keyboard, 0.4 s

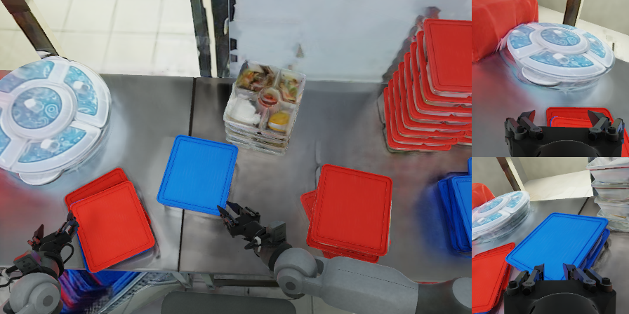R -33 1094 339, -56 51 65, 83 32 46, 32. L -486 1087 300, -25 59 77, 89 -17 42, 86. Camera 1261, 0 91 41, 100 0 0

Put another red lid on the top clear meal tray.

R> a55 f10 i2 q5 l1 x1
